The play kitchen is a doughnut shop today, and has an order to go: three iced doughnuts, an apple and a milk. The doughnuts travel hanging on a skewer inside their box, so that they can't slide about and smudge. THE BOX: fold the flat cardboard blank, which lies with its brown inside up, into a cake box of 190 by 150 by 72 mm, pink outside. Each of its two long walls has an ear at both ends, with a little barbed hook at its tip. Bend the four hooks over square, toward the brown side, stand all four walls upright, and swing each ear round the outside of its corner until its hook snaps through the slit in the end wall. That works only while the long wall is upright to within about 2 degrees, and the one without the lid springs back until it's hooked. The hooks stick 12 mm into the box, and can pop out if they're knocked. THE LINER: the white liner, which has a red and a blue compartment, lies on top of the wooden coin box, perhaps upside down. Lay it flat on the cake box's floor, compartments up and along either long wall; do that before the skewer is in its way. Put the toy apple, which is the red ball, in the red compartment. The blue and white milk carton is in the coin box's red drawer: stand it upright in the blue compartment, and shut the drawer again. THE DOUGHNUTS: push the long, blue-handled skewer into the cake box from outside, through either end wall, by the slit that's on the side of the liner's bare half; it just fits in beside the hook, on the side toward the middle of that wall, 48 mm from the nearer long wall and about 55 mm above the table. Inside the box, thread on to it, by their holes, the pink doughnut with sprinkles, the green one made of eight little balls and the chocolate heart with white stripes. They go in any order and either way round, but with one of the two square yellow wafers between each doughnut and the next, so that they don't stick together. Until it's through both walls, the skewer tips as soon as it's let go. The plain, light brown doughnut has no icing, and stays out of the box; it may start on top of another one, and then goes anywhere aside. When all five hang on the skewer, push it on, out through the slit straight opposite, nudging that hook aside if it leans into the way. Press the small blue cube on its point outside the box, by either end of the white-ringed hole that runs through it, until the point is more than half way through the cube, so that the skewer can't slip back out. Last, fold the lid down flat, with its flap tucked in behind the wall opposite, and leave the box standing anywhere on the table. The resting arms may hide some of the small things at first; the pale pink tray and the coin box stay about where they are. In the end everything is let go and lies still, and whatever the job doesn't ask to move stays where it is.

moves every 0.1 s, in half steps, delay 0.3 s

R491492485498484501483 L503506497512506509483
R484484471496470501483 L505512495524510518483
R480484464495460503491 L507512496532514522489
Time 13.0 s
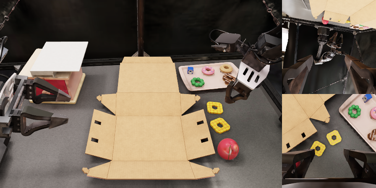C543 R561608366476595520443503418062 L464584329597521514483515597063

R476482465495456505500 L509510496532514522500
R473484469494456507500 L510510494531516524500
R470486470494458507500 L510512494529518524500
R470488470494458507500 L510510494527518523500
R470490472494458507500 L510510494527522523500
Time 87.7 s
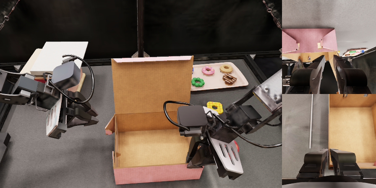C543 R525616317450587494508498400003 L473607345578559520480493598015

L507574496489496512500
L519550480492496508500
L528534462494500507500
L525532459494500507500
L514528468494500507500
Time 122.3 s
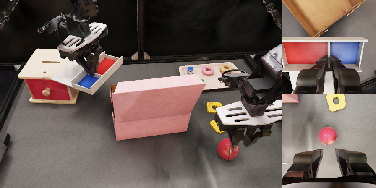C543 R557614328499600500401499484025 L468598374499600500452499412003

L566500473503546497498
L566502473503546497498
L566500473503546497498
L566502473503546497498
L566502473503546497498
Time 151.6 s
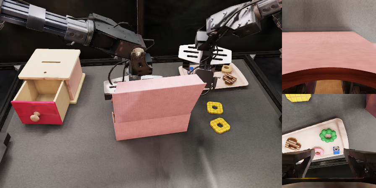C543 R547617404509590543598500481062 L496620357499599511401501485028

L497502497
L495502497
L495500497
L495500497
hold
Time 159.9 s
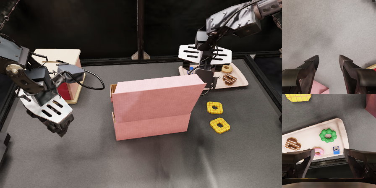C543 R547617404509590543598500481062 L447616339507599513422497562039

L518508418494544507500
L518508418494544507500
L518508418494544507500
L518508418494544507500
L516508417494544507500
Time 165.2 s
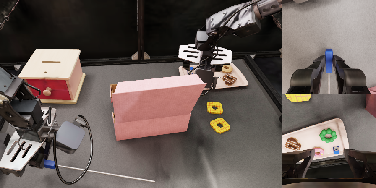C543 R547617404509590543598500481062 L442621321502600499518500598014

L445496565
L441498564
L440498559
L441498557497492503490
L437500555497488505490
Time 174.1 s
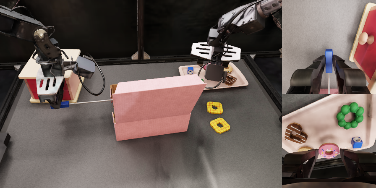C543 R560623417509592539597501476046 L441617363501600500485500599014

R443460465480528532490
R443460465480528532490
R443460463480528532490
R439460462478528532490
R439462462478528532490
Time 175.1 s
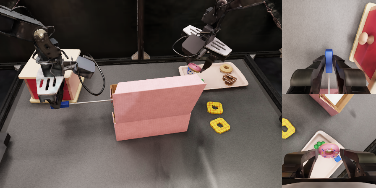C543 R541613401481598507572519434046 L441617363501600500485500599014

R444472459478530532490
R445474458478530532490
R445476456476530531490
R443478457476530531490
R445478456476530531490
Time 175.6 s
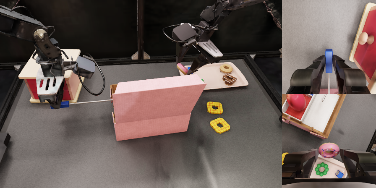C543 R530608393461592499551521417046 L441617363501600500485500599014

R446480458476530531490
R446482458476530531490
R446484458478530532490
R446488458478530530490
R446500458477528527490
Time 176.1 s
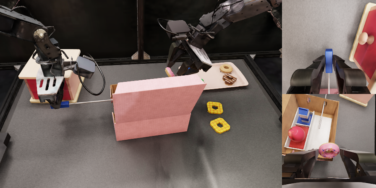C543 R519606385442581494528513405046 L441617363501600500485500599014

R448516458477528525490
R464548472484520517490
R477564484490512508490
R487554493491508502490
R493538494494506501490
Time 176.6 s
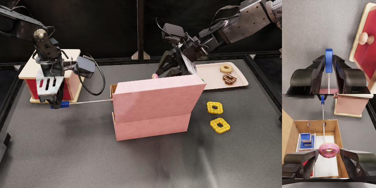C543 R509607377426567496508503400046 L441617363501600500485500599014

R496530493
R484518490
R474508489
R476498490
R469488492
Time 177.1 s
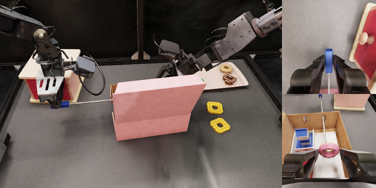C543 R507618376425566497504500400046 L441617363501600500485500599014

R468488494
R467490494
R474490496
R476488496
R478488497
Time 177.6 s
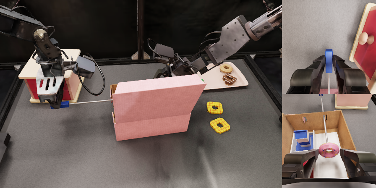C543 R504619374425566497504500400046 L441617363501600500484500599014

R477490494
R474490496
R475488494
R479488495
R484488496
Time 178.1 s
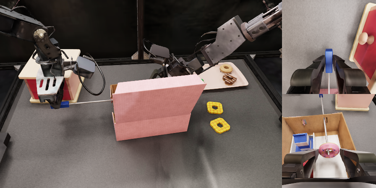C543 R501619374425566497504500400046 L441617363501600500484500599014

R486488497
R486488497
R486490497
R486488497
R492490498
R494494499
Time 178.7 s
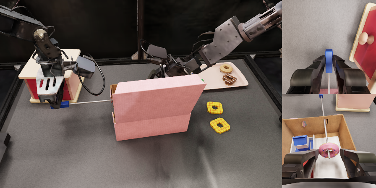C543 R499619374425566497504500400046 L441617363501600500485500599014

R496496499
R496496499
hold
hold
hold
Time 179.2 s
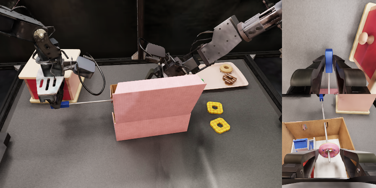C543 R498618373424565497504500400046 L441617363501600500485500599014

R500500500500500500514
R502502500500500500508
R502502500500500500506
hold
R510474502
R516442502
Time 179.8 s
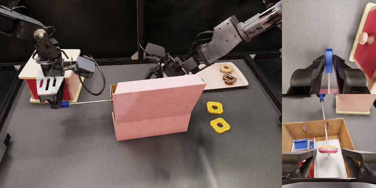C543 R498618373424565497504499400054 L441617363501600500485500599014

R529420509500502498500
R539420516501502496500
R551446517496510484500
R560470523490520473500
R565492522490522467500
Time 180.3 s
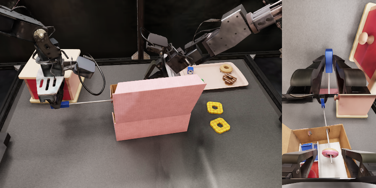C543 R500609372425566496503497400053 L441617363501600500485500599014

R562494524491522469500
R558494525493522471500
R556496522491524471500
R553498519489524470500
R551498517487526470500
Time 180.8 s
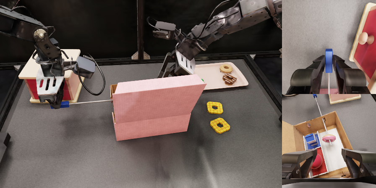C543 R512606373440580496485484402053 L441617363501600500485500599014

R552500515486526472500
R550502512486526472500
R550504508486526472500
R549506504484526471500
R549510502484526471500
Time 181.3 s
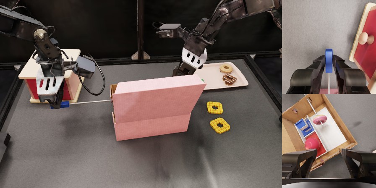C543 R524608374461592495463479410053 L441617363501600500485500599014

R549514504484528471500
R548522499483528469500
R546522497483528469500
R545524494483528469500
R543524492483528469500
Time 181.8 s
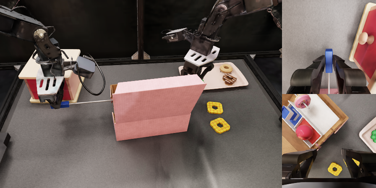C543 R536610372482598488441479422053 L441617363501600500485500599014

R544524490482526471500
R542526488480526470500
R540526487480528470500
R536526486482526471500
R525520492488520481500
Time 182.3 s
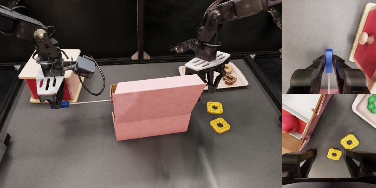C543 R546615368502597476423486438053 L441617363501600500485500599014

R520516495491514485500
R517516496494512490500
R517518496494510490500
R518518494494508490500
R520518493494508490500
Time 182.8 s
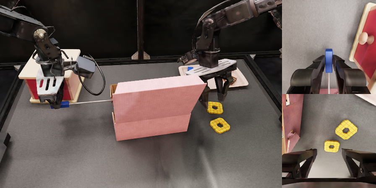C543 R551618364513593465413494451053 L441617363501600500485500599014

R520516495496508493500
R519516497496508493500
R517516496496508493500
R517516496496508493500
R515512498497506495500
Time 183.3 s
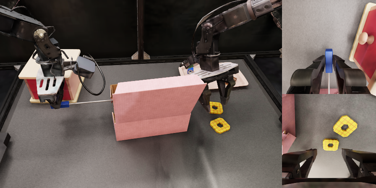C543 R553620363516591462411497455053 L441617363501600500485500599014

R512510501
R510508502
R510508502
R510508500
R508506502
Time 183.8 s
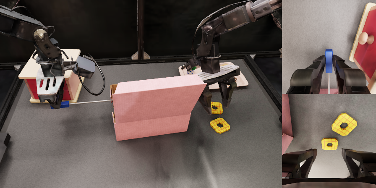C543 R554621362517590460410498456053 L441617363501600500485500599014

R504504501
hold
hold
hold
hold
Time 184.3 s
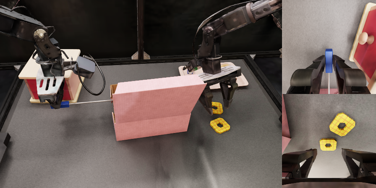C543 R556622362517590460409499458053 L441617363501600500485500599014

R507504481500500500507
R513508464500500500507
R512506460
R503512470
R498516485
R496518493
R498520493
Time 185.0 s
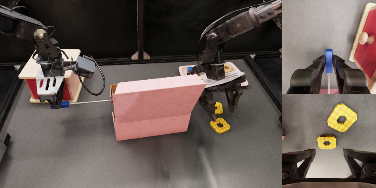C543 R558625358518589459409500459059 L441617363501600500485500599014

R499518494
R498516493
R499514494
R500514492
R499512494
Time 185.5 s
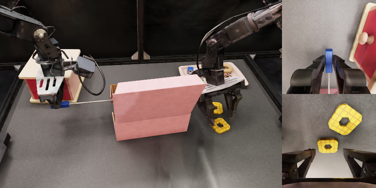C543 R558628357517590460408499460059 L441617363501600500485500599014

R499510494
R499506494
R499502494
R499500494
R499500494
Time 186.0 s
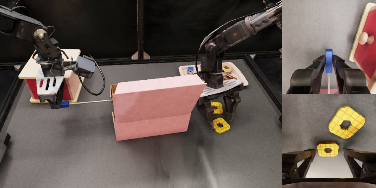C543 R558631357517590460408499460059 L441617363501600500485500599014

R497500495
hold
hold
hold
hold
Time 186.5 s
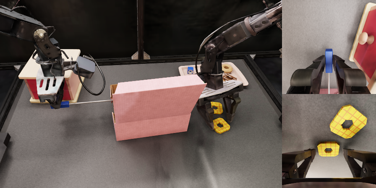C543 R558631357517590460409499459059 L441617363501600500485500599014

R500500500500498500460
R500500500500498498460
R500500500500500498460
R500498500500500500460
R498500501500500500460
R500500502500500500460
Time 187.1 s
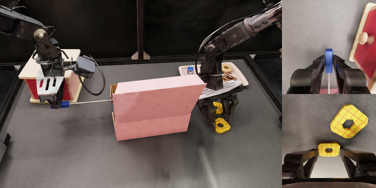C543 R558631356518590460409499458045 L441617363501600500485500599014

R494470507501500502490
R491442510503498503490
R481432520510490517490
R472438528516480527490
R465450533519474533490
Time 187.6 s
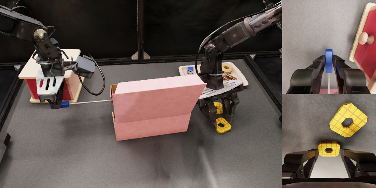C543 R558630357519589459410500457045 L441617363501600500485500599014

R463458534520474536490
R458462535522474536490
R459464533522474536490
R457466531522474536490
R455466530522474536490
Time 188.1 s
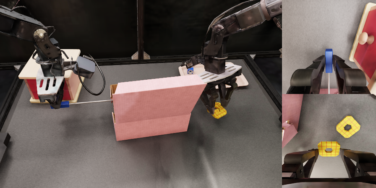C543 R553619362508596471418489443046 L441617363501600500485500599014

R456468526521474534490
R459472525521474534490
R457474522521476534490
R454474522520476536490
R454474520520476536490
